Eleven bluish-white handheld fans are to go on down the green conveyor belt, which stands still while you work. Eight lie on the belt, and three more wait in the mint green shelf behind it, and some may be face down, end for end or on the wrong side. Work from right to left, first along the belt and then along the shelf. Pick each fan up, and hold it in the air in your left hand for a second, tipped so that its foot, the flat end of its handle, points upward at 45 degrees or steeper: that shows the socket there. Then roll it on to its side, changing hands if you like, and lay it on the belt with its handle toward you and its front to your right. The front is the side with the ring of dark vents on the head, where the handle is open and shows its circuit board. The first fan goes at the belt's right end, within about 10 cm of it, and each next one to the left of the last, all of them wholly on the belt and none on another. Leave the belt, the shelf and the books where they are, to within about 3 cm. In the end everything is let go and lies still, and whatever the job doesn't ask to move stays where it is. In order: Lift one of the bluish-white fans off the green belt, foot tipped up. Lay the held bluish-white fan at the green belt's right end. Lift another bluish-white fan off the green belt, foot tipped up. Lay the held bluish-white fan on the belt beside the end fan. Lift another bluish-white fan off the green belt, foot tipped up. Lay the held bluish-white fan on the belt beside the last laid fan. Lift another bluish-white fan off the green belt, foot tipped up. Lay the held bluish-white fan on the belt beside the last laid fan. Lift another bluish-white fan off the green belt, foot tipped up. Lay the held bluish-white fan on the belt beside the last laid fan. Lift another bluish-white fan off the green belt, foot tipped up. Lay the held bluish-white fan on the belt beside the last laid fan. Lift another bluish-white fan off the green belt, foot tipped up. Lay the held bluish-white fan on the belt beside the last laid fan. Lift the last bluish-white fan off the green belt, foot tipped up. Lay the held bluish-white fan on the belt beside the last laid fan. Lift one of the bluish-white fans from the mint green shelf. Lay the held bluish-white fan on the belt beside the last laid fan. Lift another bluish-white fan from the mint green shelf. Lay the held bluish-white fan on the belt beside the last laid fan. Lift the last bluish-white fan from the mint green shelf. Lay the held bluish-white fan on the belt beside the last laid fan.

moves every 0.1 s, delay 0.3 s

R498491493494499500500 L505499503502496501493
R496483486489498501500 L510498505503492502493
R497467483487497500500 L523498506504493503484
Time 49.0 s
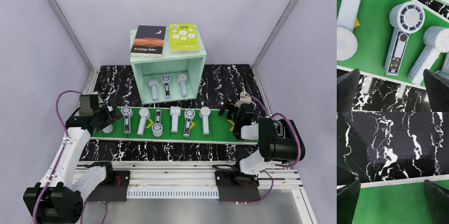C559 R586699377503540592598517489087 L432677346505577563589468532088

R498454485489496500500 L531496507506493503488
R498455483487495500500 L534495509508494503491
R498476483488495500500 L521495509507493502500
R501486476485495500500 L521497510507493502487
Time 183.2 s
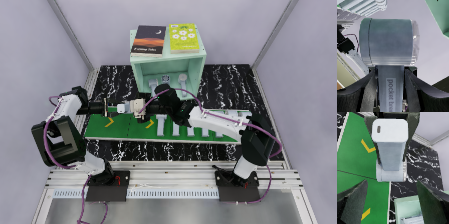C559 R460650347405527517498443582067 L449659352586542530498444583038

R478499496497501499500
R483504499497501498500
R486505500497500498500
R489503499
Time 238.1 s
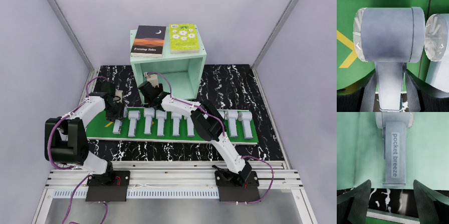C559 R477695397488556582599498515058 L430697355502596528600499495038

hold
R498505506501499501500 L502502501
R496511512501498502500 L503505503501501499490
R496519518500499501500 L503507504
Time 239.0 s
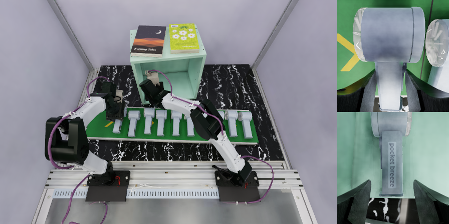C559 R478696402489555583599499514058 L430699356501595530600500495038

R490512508501499502460 L501503500500500499521
R491509507501499502460 L501502500500500499521
R493510504500499502460 L501502499500500499521
R495511503500499501463 L501503498
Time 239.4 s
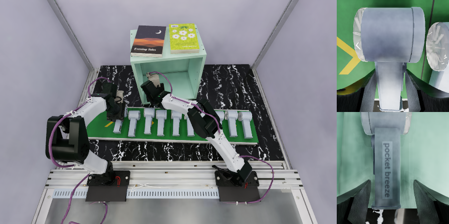C559 R478702405490557582599497514052 L430700357501595530600500495038

R495511503500499501463 L500503497
R495511503500499501463 L500502497
R499505495500501501490 L502491490495500498500
R503498486500503501490 L504481483492500497500
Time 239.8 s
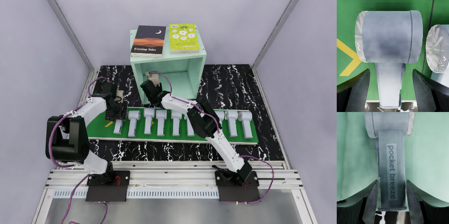C559 R478702405489556582599498514038 L430700357501595531600500495058

R507487469499503500490 L506460484492497494500
R513475453497504500490 L508439491495494490500
R513467444495503499490 L508442499499491487505
R508458444494502501490 L507455498500489485505
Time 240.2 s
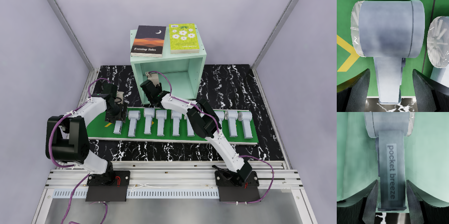C559 R478702405489555583599498514038 L430700354502596526600500495058

R504452451495502504490 L505474493498488484500
R505456465498503505490 L506485491496491487500
R508455469496505507490 L506484495498491487500
R509455468494506509490 L507482498499491486500
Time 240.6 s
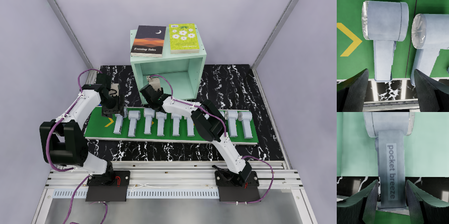C559 R480698391491561578599497513037 L432686356509596528599490503062

R509454463491507510490 L505481500499490485500
R505456466492505509490 L504481501500491487500
R500449466491506513490 L505480501500490485506
R497444467489508517490 L506479500499487482506
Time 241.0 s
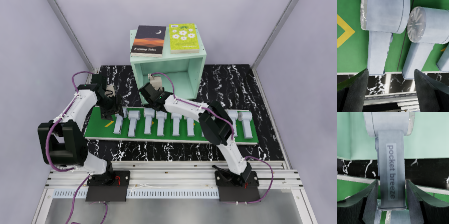C559 R483689384492565575600501509037 L432685354517596525597480513062

R497450473491507516490 L505480500499489484500
R497448471489508518490 L505479500499487482500
R496448470487509520490 L507477500499487480500
R493449468484509522490 L507476499498484477500
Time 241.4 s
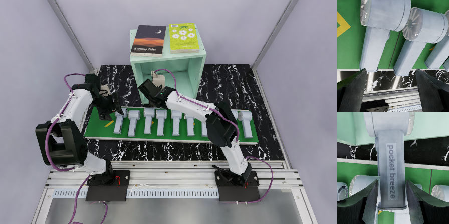C559 R483681377491572569599510502037 L432683353525594525592469524067

R492448468483510523490 L505475499498483476500
R490451468482510524490 L507474498498483475500
R489453469482510524490 L508474498498483474500
R487457471481510524490 L508474497497483474500
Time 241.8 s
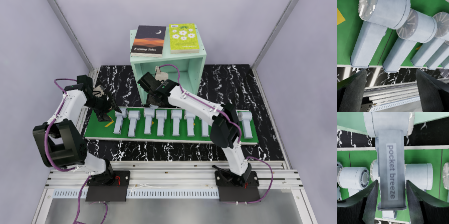C559 R481672371484578560596525492037 L431681353535590528581456539068

R486460473481509523490 L509475495497483473500
R482462476480509524490 L509475493497483473500
R479467477480508524490 L509476492497482473500
R474472480479507524490 L508473494498482473500
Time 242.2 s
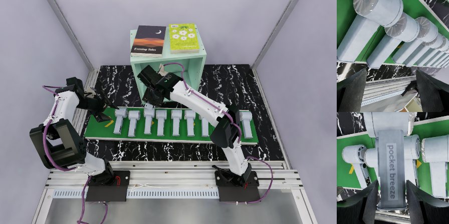C559 R476663364473583548588541478037 L430677354546582534563443553068

R470476482479507524490 L508472495498482473500
R467479485480506523490 L507471497499483473500
R466484486480505522490 L506472498499483473500
R467489488481504520490 L505471498500483473500
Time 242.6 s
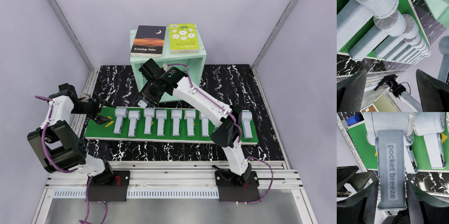C559 R470654360458583537576555464037 L430673353555573540538435566068

R467489490483504520490 L504471498500482473500
R468488492485503519490 L503470498500482473500
R469488493486502518490 L502469499500482473500
R472493492487501515490 L502468499500482473500
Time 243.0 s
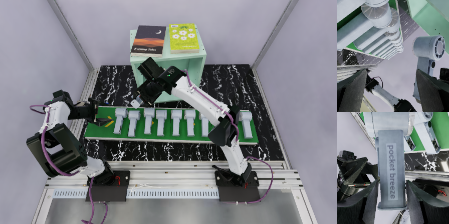C559 R463652356447581526564558449037 L430670352562563548511433574068

R473498492487501513490 L501469499500482473500
R475498492488501512490 L501470498500483475500
R477497492489500512490 L500471499500484476500
R479497492490500511490 L502478502501488483500
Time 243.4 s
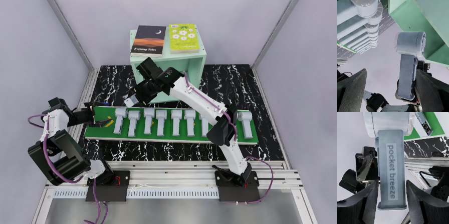C559 R456650355438576519554559440037 L430665351563552558482437576068

R479500492491499510490 L505484504501492489500
R481502492491499509490 L507488506502496494500
R481503491492498508490 L509489506503499496500
R484502490493498507490 L508491504503500497500
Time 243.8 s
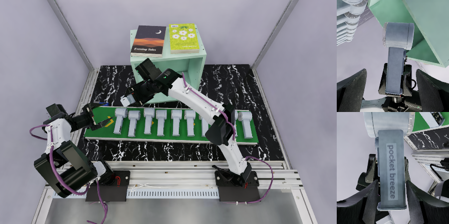C559 R452649355432572516547558434037 L430661350560543567460444572068

R486503490494498505490 L508493502502501497500
R488504490495497504490 L508494500502502498500
R489506489496497503490 L511495498502503498500
R490506489497496503490 L509495497502503498500
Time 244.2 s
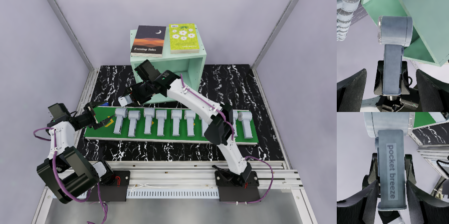C559 R449650356430570513543557430037 L432660352560541569457444571068

R491503489497497503490 L506495497
R491501489498496503490 L504494498
R491500489498496503490 L503494498
R491500489498496503490 L503495498
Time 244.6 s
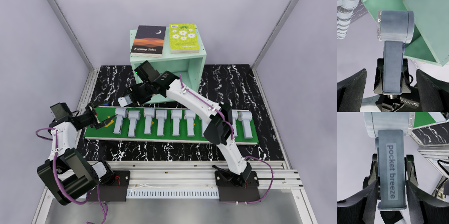C559 R449652356430570512543556429037 L433660352561540568457445571068

R491500489498496503490 L503495498
R492500490498497503490 L503495498
R494500492498498502490 L503495498
R497501496 L503495498
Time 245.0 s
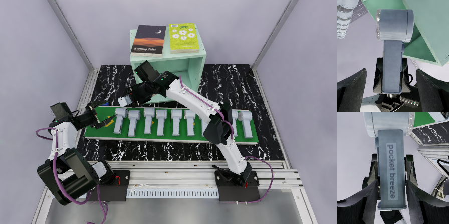C559 R448652355429570512543556429037 L434660352561540568457445571068

L503496499
R501499502 L502498499
R501500502
R501500502
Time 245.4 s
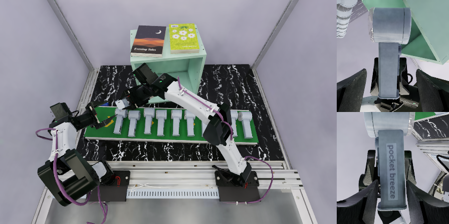C559 R446652352427568508544555429037 L434659351562539568457444571068

R502500502
R502500502
R502500502
R502500502
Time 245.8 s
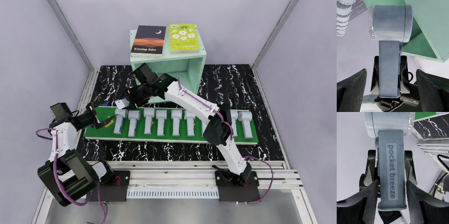C559 R446652353427568508543555429037 L434658351563538568457444571068

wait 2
L501500505502500500500
L502499510504500500500
L507502514505501501500
L511504517505502501500
L512504517504501501500
L510504517
L507504516501497501500
L505504516500496502500
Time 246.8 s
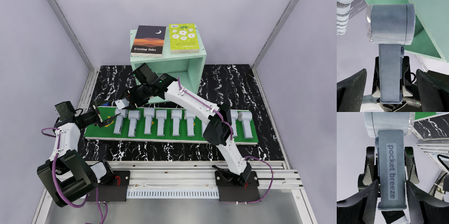C559 R446652353427568508543555429037 L438659353566535567460442571068

L501503514500495503500
L500503513500495503500
L500504512500495503500
L500504510500495503500
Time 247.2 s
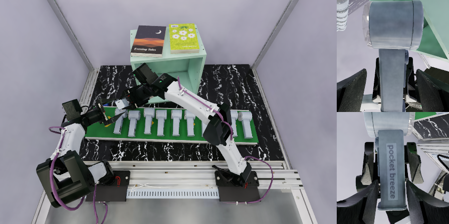C559 R446652353427568508543555429037 L443659355569533565461442571068

L501504509500496503500
L500503508500496504500
L500503506501497504460
L499503504501498503460
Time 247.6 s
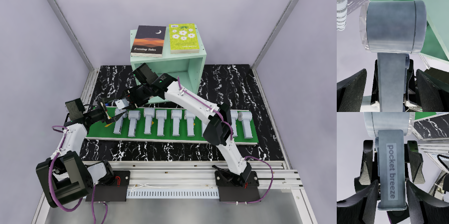C559 R446652353427568508543555429037 L445659357569533565460443572068

L497503504501497503460
R499497501 L497503503501498503463
R499498502 L497503503501498503463
R499498502 L497503503501498503462
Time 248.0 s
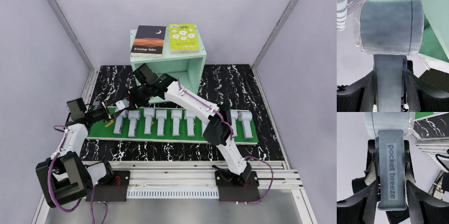C559 R446653352428569507544554428037 L446659357569534564460443572038

R499498502 L497503503501498503490
R499498501 L498503503501498503490
R499498501 L498503503501498503490
R499498501 L498503503501498503490
R499497501 L498503503501498503490
R499498500 L498503502
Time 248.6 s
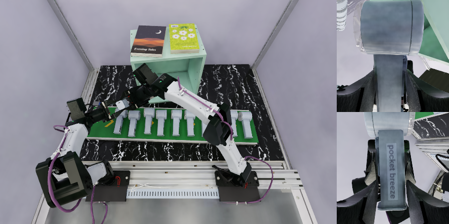C559 R446653352428569508544554428037 L446659357569534564460443572038

R499498500 L498503501
L498503501
L499503501
L499503501
